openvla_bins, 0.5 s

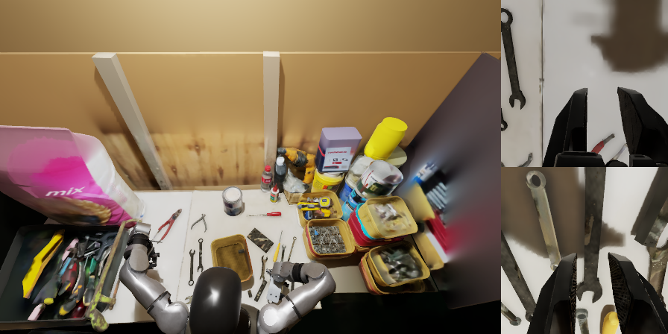R 111 504 918, -1 65 76, -95 -25 20, 22. L -408 397 863, 1 78 63, -99 10 -11, 22. Camera 1051, 2 -66 -75

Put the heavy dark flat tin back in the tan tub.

127 118 122 125 142 151 66 128 128 128 128 128 128 64
